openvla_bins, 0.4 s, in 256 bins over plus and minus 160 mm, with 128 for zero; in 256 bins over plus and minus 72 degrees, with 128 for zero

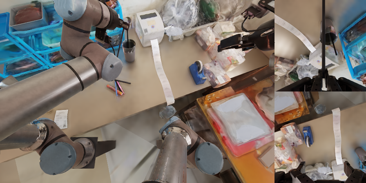R 341 -158 414, -3 -11 99, -100 3 -2, 87. L -62 -325 551, 37 -34 86, -85 -49 18, 7. Camera 746, 0 -38 -93

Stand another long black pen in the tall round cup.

128 128 128 128 128 128 255 138 80 129 135 123 109 1
